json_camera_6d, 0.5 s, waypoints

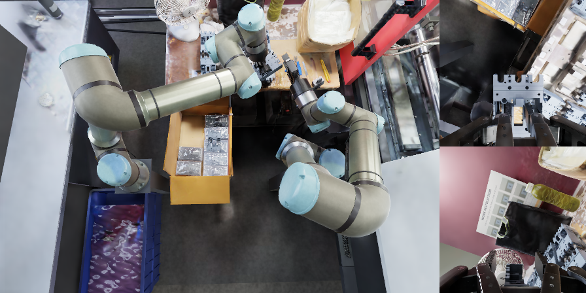R 272 -357 968, -36 -90 23, 31 11 94, 55. L 169 -327 968, 25 14 96, -49 -84 25, 20. Camera 1109, 0 -24 -97
{"right": {"position": [0.272, -0.357, 0.968], "rotation": [0.877, -0.415, -0.243, 0.314, 0.111, 0.943], "gripper": 0.055}, "left": {"position": [0.169, -0.327, 0.968], "rotation": [-0.835, 0.530, 0.145, -0.487, -0.836, 0.252], "gripper": 0.020}}

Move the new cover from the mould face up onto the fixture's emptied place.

{"right": {"position": [0.277, -0.356, 0.967], "rotation": [0.877, -0.415, -0.241, 0.313, 0.113, 0.943], "gripper": 0.054}, "left": {"position": [0.164, -0.324, 0.967], "rotation": [-0.834, 0.531, 0.147, -0.488, -0.836, 0.252], "gripper": 0.000}}
